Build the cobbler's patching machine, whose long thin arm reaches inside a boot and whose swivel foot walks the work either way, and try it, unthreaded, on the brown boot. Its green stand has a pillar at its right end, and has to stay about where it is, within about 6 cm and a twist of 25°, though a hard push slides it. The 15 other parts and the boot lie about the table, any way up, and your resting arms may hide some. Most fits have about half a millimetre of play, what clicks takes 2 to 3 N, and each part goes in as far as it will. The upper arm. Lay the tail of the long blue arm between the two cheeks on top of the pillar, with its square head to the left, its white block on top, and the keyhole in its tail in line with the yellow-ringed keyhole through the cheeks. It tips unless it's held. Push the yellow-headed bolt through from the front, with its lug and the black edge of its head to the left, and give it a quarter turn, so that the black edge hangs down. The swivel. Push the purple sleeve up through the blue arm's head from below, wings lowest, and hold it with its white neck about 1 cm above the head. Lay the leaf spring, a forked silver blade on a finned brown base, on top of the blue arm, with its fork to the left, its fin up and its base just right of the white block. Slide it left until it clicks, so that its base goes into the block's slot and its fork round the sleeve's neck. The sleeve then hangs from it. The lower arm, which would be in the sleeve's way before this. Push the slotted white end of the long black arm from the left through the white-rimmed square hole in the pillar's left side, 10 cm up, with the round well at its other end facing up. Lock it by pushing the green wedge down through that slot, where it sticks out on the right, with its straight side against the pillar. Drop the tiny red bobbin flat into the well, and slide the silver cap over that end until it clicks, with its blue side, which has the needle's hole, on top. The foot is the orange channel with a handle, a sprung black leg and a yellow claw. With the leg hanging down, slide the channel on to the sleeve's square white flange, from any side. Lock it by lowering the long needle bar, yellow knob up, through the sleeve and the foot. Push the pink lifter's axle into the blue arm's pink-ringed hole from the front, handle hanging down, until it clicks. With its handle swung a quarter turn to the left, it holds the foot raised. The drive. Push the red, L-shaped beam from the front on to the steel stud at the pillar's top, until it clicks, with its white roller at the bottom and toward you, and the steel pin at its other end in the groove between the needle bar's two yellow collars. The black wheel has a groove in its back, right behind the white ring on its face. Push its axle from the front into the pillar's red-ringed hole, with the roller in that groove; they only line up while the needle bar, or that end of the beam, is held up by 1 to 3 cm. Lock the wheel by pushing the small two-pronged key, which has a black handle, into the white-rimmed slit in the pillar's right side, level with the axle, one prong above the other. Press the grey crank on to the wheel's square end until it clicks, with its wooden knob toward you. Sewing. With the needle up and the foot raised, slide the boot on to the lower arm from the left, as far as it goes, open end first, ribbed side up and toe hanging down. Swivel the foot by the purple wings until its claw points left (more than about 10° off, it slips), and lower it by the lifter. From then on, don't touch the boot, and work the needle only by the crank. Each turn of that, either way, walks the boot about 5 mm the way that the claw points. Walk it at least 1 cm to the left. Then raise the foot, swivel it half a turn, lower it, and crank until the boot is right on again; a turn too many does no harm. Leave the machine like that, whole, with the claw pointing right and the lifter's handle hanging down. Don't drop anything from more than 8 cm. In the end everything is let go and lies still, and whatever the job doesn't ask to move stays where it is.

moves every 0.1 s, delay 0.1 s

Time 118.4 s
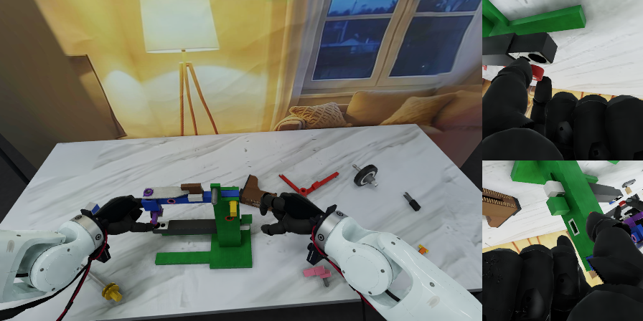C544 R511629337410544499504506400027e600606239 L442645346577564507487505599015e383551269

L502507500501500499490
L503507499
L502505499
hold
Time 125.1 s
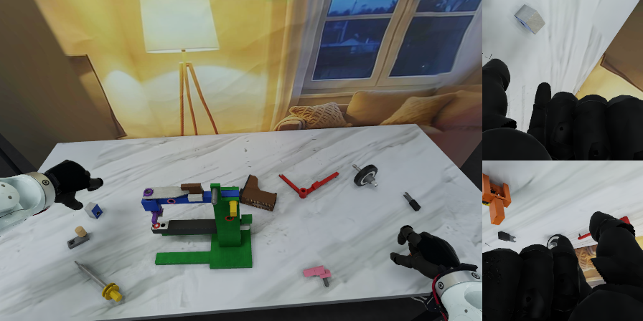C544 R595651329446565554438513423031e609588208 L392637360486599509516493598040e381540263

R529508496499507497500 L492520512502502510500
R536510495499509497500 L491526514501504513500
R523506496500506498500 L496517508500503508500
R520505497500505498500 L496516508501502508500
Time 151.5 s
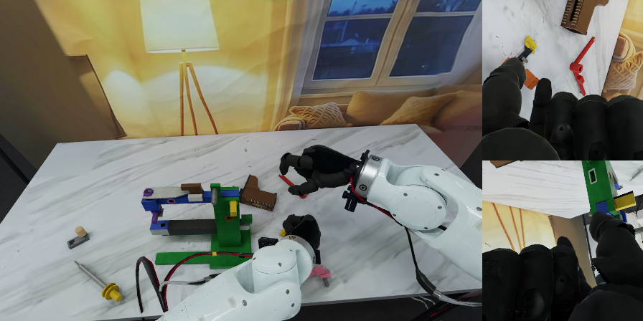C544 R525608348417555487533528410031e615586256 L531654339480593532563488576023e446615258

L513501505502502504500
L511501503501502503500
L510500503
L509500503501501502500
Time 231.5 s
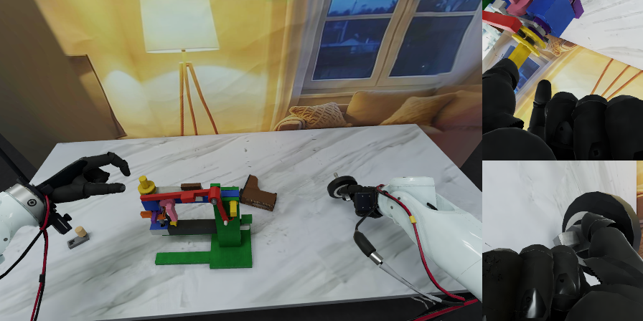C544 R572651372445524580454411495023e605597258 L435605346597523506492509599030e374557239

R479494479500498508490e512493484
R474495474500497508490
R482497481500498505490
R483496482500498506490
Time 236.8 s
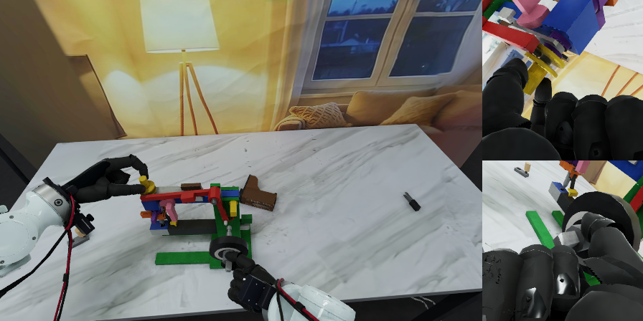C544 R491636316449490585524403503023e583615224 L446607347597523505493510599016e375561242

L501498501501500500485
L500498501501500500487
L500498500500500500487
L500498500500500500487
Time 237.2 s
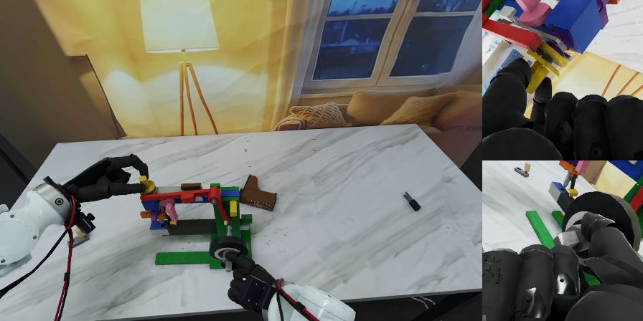C544 R491636316449490585524403503023e583615224 L446607347597523505493510599016e375561242

hold
L500492501
L500485500
L500482500
L500483500
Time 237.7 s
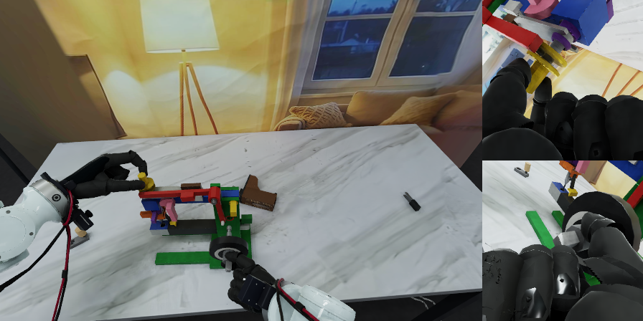C544 R491636316449490585524403503022e583615224 L446603347597523505493510599016e374560241

L500490500
L499496500
L499500500
hold
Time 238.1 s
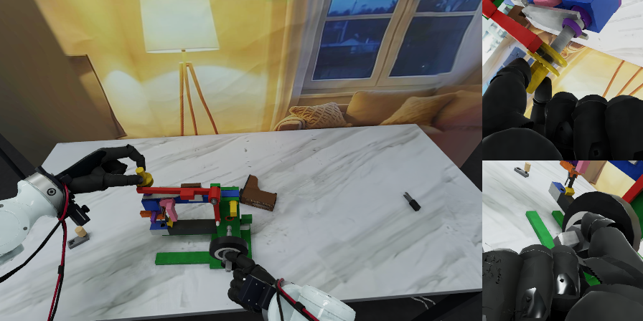C544 R491636316449490585524403503022e583615224 L446600347597523504493510599016e374558240

hold
R500500506
R500500510 L499501500
R501500512 L500501500
R501500508 L500502501
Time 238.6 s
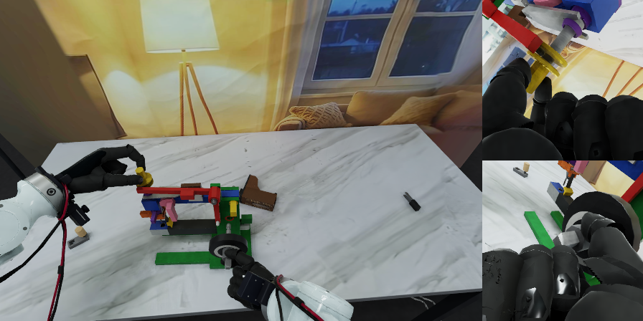C544 R491636318449490585524403503022e582615225 L446600347597523504493510599016e374558240

R501500507 L500502501
R501500508 L500501500
R501500509
R501500509
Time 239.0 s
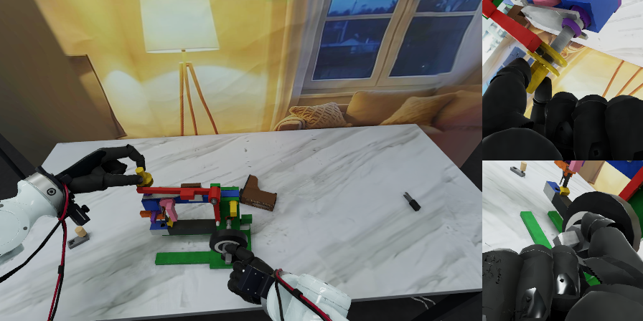C544 R491636321449490585524403503022e581616227 L446600347597523505493510599016e374559240

R501500508
R501500506
R501500503
hold
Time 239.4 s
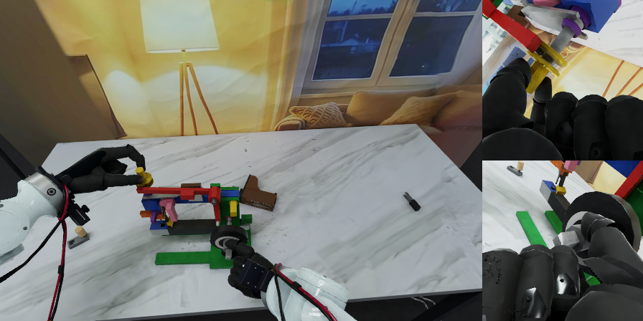C544 R491636323449490585524403503022e580616229 L446600347597523505493510599016e374559240

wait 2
R501500507
R501500511
R501499510
R500499508
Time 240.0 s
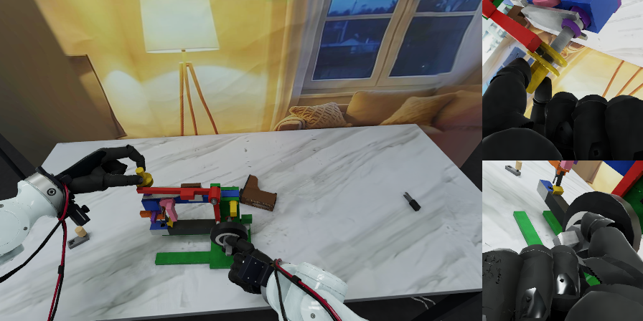C544 R491636325448490585524403503022e580617231 L446600347597523505493510599016e374559240

R500500508
R500500509
R501499508
R501499507
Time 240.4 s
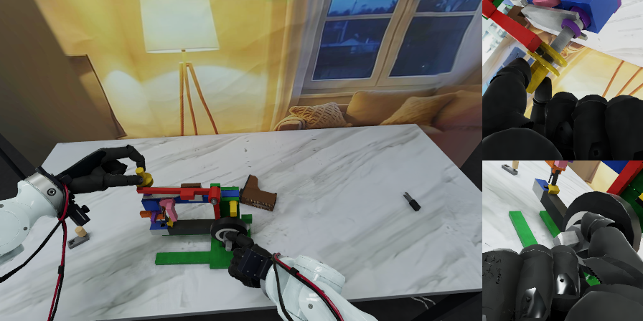C544 R491636328449490585523403503022e579617232 L446600347597523505493510599016e374559240

R500500507
R500500505
R500499503
hold
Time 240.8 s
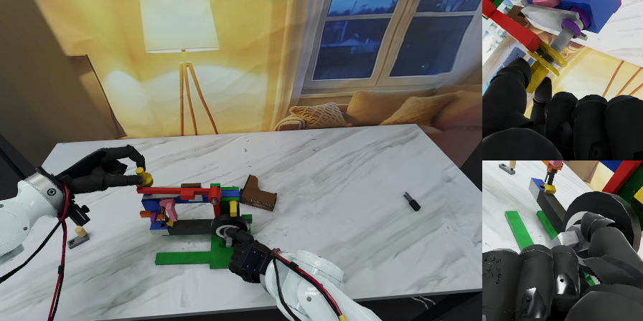C544 R491636330449490585523403503022e578617234 L446600347597523505493510599016e374559240

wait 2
R500500502
R500500504
R500500504
R500500504
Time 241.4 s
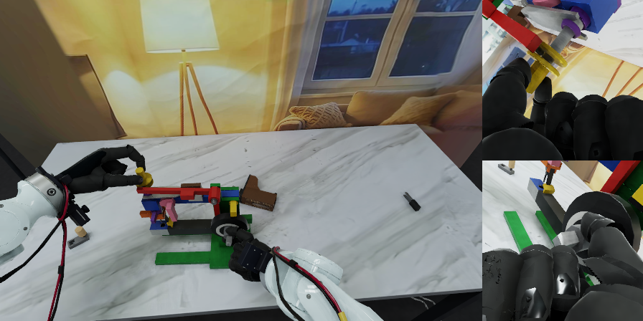C544 R491636331449490585523403503022e578617234 L446600347597523505493510599016e374559240

R500500503
hold
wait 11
R501500501500500500514 L500500500500500500514
R500500500500500500510 L500500500500500500508
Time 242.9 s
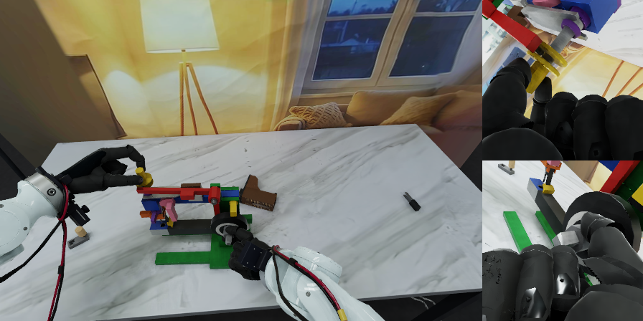C544 R490636331448490585524403503022e578618235 L446600347597523505493510599016e374559240

R498499497500500500519 L498503500500500500516
R496500494500500500512 L495506499500500500511
R503503481500500500507 L482502499500500500506
R512505471 L469496500
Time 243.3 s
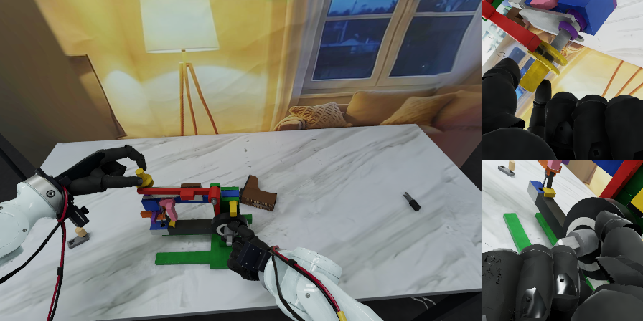C544 R490635329449489585524403502038e579617233 L444601346597523504494510599029e374558240

R525510478499499495488 L472494497497499495500
R534511491500499490488 L482494493495498490500
R535509498500500489495 L490497490495499490500
R534508502500500489500 L494500490495499491500
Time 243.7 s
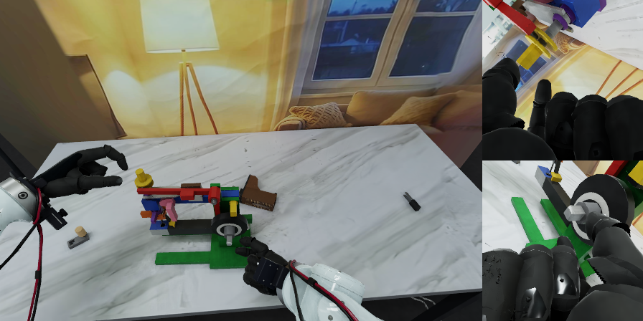C544 R500637324447493585517401502027e586614229 L436598344599514505494514599029e373555237

R534509506500499488500 L497500490494500490500
R537509509501499487500 L499500489494500489500
R525505507501500492500 L499501493496500493500
R525506507501500492500 L501503493496499493500
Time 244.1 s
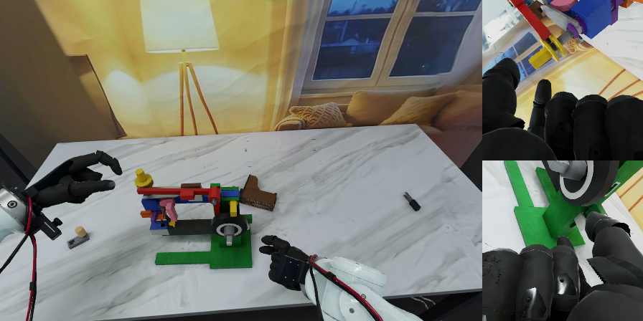C544 R514640327446500584501400501027e594610230 L435598340600499505495522598029e373553235

R530508508500499489500 L502503491494498490500
R538509510501499487500 L502505489493498489500
R525506507501500491500 L501504492496499493500
R526507507500500491500e507495502 L502506493495499493500
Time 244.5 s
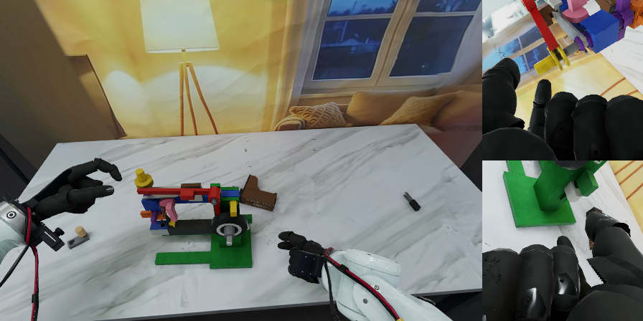C544 R523643331445506584488401499027e599607232 L436599337599487508496528596029e373553235

R531508508500499489500 L503508492494498491500
R539509511501500487500 L505511490493498490500
R525506507501500491500 L504508493495498493500
R525506506501500491500 L505509493495498493500
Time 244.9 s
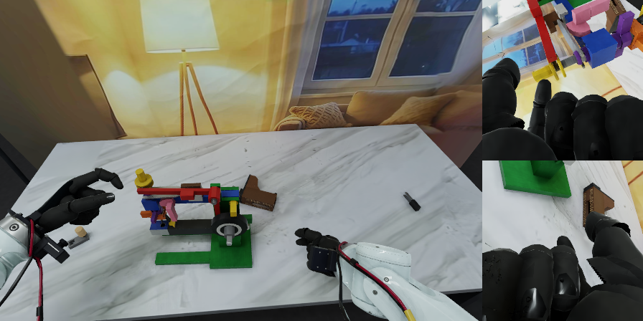C544 R534645334446512583475403498027e602604233 L436602334597477512497535594029e373553235

R531508507500499489500 L506511492493497491500
R538510510500499487500 L508515490492497490500
R526506507501500491500 L506510493495498494500
R526506507501500491500 L506511494494498494500
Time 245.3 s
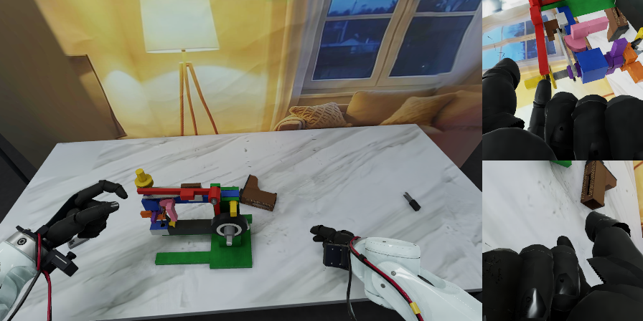C544 R546648338448518583461408496027e607600235 L439606331593467518498543590029e373555235

R531508508500499489500 L506513493493496491500
R538510509500499487500 L509516490492496490500
R525506506500500492500 L507511493494498494500
R525507505500500492500 L507511493494498494500
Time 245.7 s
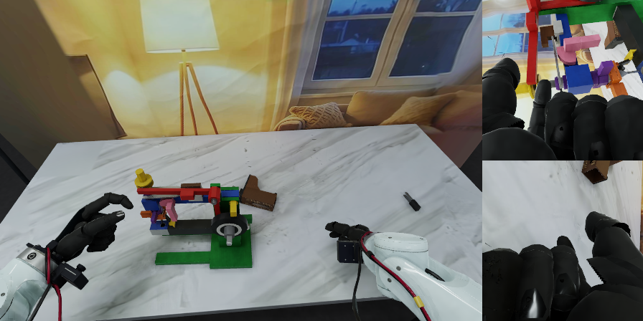C544 R558650342450524583449414494027e610597237 L441611329587459526499551586029e373558236

R530508507500499489500 L508514493493497492500
R538510509500499486500 L512517490492496490500e503517497
R524507506500500491500 L508511493495497493500e502513496
R525507505500500492500 L509513493494497494500
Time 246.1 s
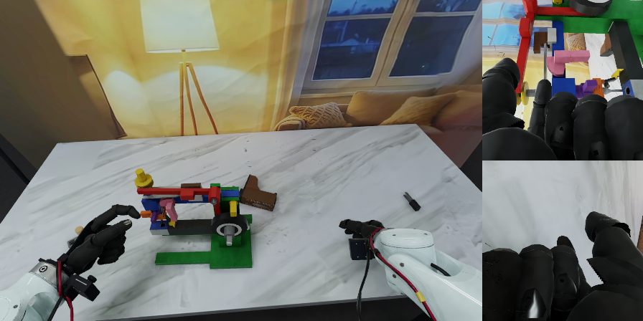C544 R568652345453530583438422493027e612594239 L444616326581452534501558581029e374562236

R530508507500499489500 L512516493492496493500
R538509509500499487500 L517518491491496491500
R525507505500500492500 L512513493494497494500
R526507505500500491500 L514514493493497494500
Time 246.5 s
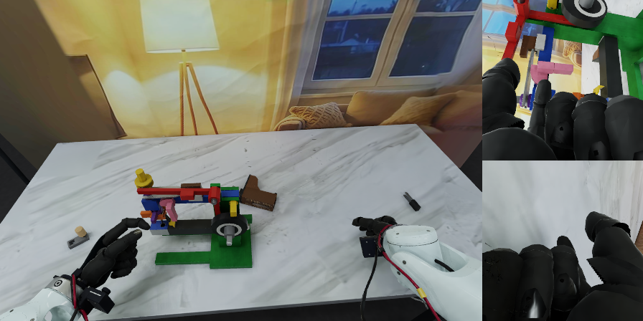C544 R578655349456534583429430491027e614592241 L448621324575449542502565576029e375567235

R531508507501499489500 L518518493491496493500
R537509509501499487500 L523521490490496492500
R525507505500500491500 L516514493494497495500e506519494
R525507505500500492500 L519515493493497496500e508522492
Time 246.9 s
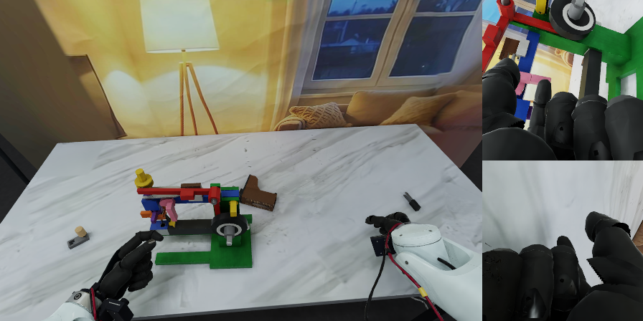C544 R589657352460538583420441489027e614590243 L455628321568448551504573569029e377574235

R531508507500499489500 L523519494491495495500
R538509508500500487500 L530522491490495493500
R525506505500500492500 L521514494494497495500
R525507505500500492500 L519515494493497496500
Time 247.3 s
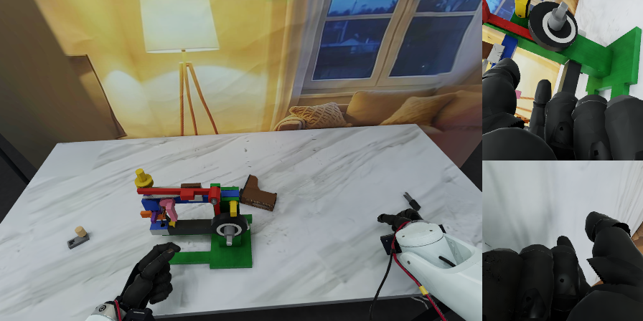C544 R601660356465543584412453488027e614590246 L464636319561450561506580560029e382584233

R531508507500499489500 L521519494492495496500
R537510509500500488500 L528522491490495494500
R524507505500500492500e496505504 L519515494494497496500
R524507505500500492500 L513510496496498497500e511515492
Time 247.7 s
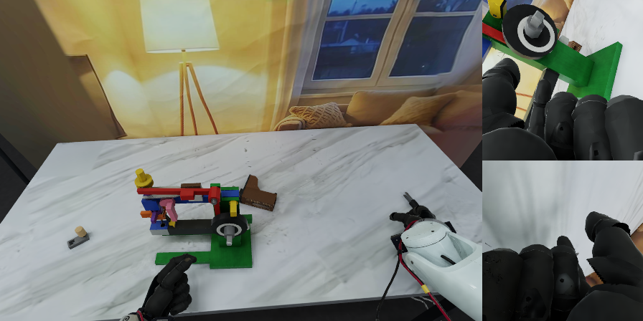C544 R611662359470546584407465486027e614590248 L472642317555453569507585552029e387591233

R530509507500500490500 L511510497496498498500e511514491
R537510508500500488500 L513511497495497497500
R524507505500500492500 L508507499497498498500
R522506504500500493500 L504503500
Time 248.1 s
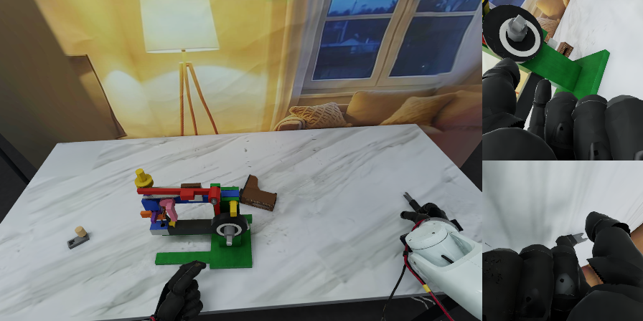C544 R623665363477549584403479485027e611592252 L477646316551455573509588548029e391596231

R522506505501499492500
R524506504500500492500
R519506503499500493500
R515504503500500495500
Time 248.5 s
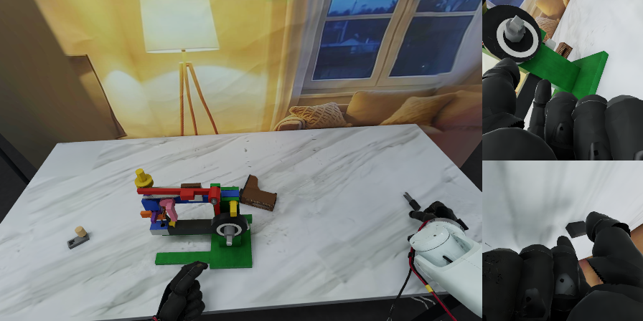C544 R631666365481550585402489484027e610593255 L477646316551455574509588547029e391597231

R508503501
R507503501500500497500
R507503502500499497500
R508503501500500497500
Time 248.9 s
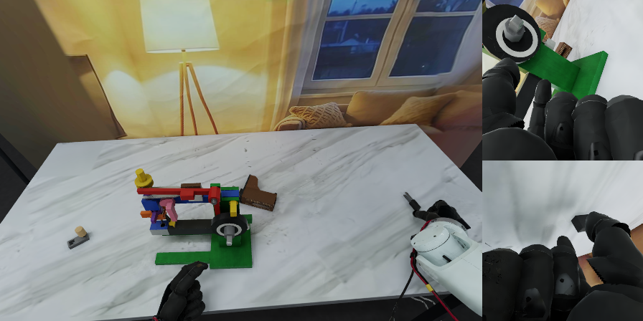C544 R634667367482550585402493484027e608594257 L477646316551455574509588547029e391597231

R509503500500500497500
R508503501500500497500
R508503501499500497500
R505502501
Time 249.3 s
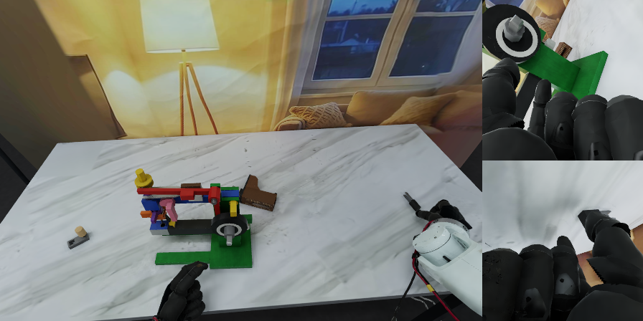C544 R637668367484550585401496484027e607595258 L477646316551455574509588547029e391597231

R503501500
hold
hold
hold
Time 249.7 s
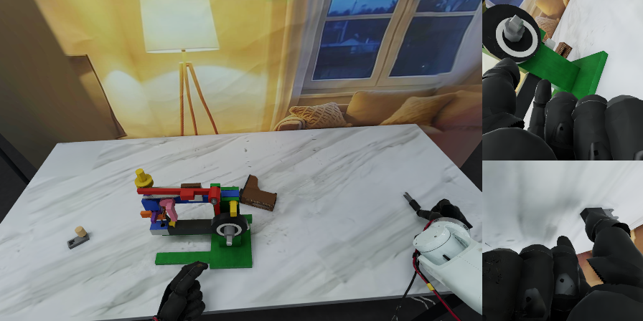C544 R638668367484551585401497484027e606595260 L477646316551455574509588547029e391597231

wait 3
R499504507499501499500
R498509514497502499500
R496509517497502500500
R498507516
R499506513
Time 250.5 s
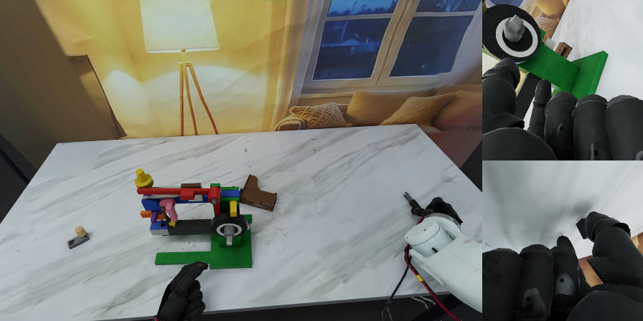C544 R637672373487554583401498486027e601597266 L477646316551455574509588547029e391597231

R499506512
R500502510500500500488
R498500508500500500488
R497499506500500501489
